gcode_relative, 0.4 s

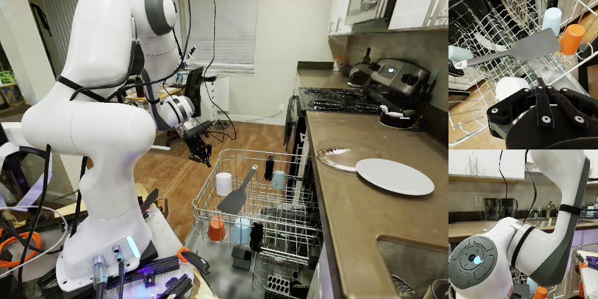R 423 243 -113, 22 -57 -79, -97 -11 -19, 0. Camera -24 -490 410, 52 72 -46, 81 -59 0

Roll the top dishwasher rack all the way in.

G91 G1 X-39.1 Y17.5 Z-23.2 A-7.3 B2.9 C13.3 S0.2
